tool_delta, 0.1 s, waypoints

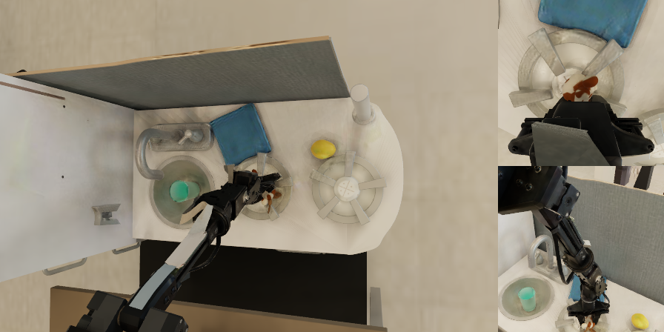R -200 698 -30, 1 100 2, 80 -2 60, 22. Camera 732, -31 95 2, 95 31 0

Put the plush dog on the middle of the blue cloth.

R507499480501500501498
